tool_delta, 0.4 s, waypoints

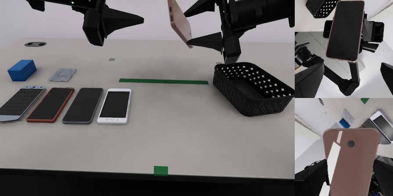R 98 111 425, -93 31 18, 11 71 -69, 66. L -13 53 391, 99 14 -3, 12 -68 72, 79. Camera 302, 0 59 81, 100 -1 0

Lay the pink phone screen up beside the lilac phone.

R487493513514499508489 L500500500499500499501
